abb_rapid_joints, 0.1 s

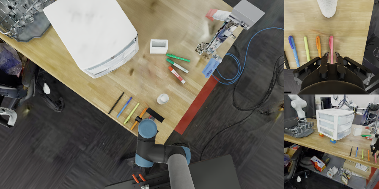R joints -200 -72 142 -160 -90 30, 389 0 28, 0 0 -100, -77 -64 0, 26. Camera 459 7 1217, 8 -2 -100, -24 -97 0
MoveAbsJ [-200.0,-72.0,141.9,-159.6,-90.2,30.1], vmax, fine, tool0;
g_MoveTo 26.0;

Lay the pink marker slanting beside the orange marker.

MoveAbsJ [-200.2,-79.6,141.2,-151.3,-90.2,29.9], vmax, fine, tool0;
g_MoveTo 26.1;
